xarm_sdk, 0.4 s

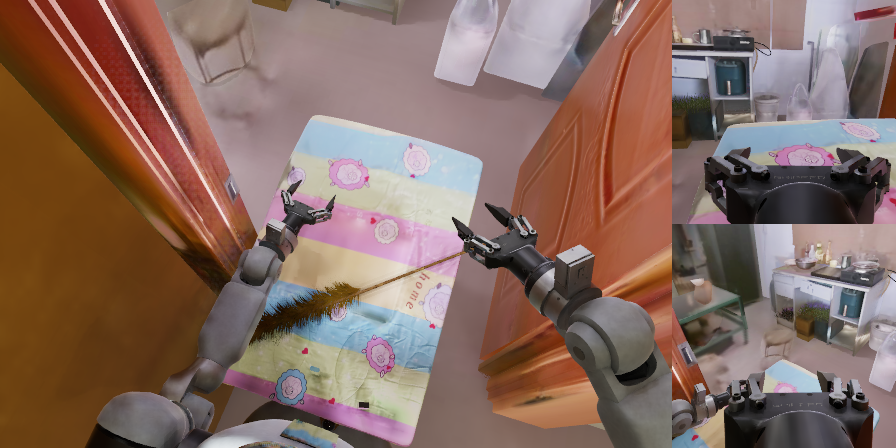R 503 -138 536, 62 62 -47, 68 -73 -6, 63. L 664 207 100, 95 -15 -27, -15 -99 3, 102. Camera 108 -29 1329, 35 12 -93, 32 -95 0
right.set_servo_cartesian([502.7, -138.3, 535.6, -173.2, -61.5, 37.2])
right.set_gripper_position(529)
left.set_servo_cartesian([663.9, 206.9, 100.0, 172.8, -74.2, -1.5])
left.set_gripper_position(850)

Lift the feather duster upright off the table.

right.set_servo_cartesian([496.6, -126.4, 652.5, -175.8, -63.6, 47.3])
right.set_gripper_position(523)
